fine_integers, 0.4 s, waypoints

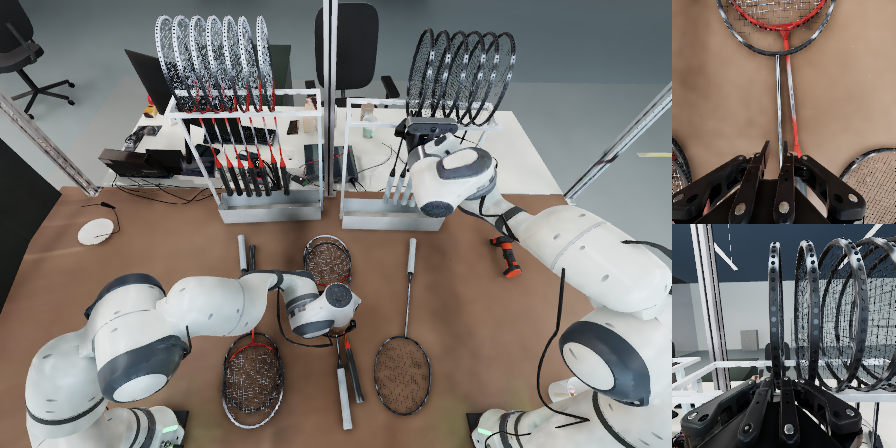R 765 -230 606, 100 0 1, 0 -100 0, 10. L 293 -17 54, 0 0 -100, 13 -99 0, 24. Camera 6 8 1116, 58 -2 -81, 1 -100 3
76461,-22993,60553,-22092,16,-22307,1046,29261,-1742,5400,31309,1978,51,2402

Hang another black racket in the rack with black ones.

76231,-23138,60670,-22090,0,-22299,4,30472,-1932,3035,31380,2124,-16,2375
